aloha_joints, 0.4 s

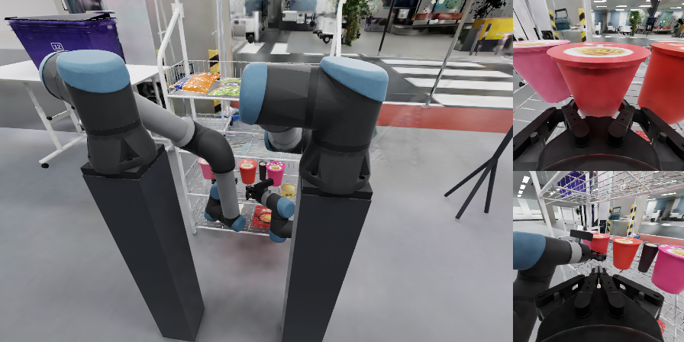R joints -184 37 67 -261 -44 -16, 468 28 -434, 70 67 -26, 69 -72 0, 1. L joints -211 42 43 -235 -56 -18, 639 192 -512, 91 12 -41, 13 -99 0, 75. Camera -466 -144 323, 82 12 -57, 14 -99 0
[-3.675, 0.731, 0.748, -4.103, -0.973, -0.310, 0.88, -3.215, 0.640, 1.161, -4.557, -0.773, -0.284, 0.01]

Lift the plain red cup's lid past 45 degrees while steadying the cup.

[-3.627, 0.726, 0.831, -4.231, -1.140, -0.207, 0.40, -3.155, 0.637, 1.139, -4.555, -0.826, -0.254, 0.00]
